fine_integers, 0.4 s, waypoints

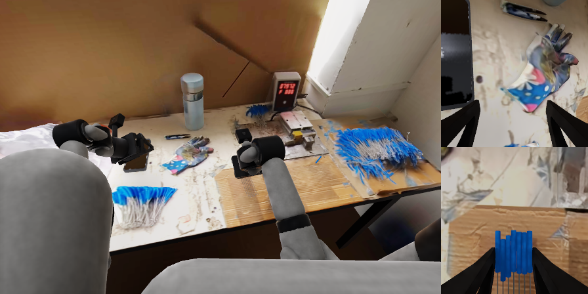R 519 -10 60, 47 14 -87, 26 -97 -2, 35. L 559 322 99, 55 -39 -74, 4 -87 49, 62. Base. Camera 66 57 629, 70 1 -72, 1 -100 0
51894,-1004,6044,-29354,-3764,-7658,3519,55927,32227,9916,25386,2530,7513,6239,0,0,0

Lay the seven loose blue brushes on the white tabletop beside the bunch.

51346,3637,5985,-29127,-4639,-7551,3089,55924,32225,9915,25368,2520,7508,6193,0,0,0
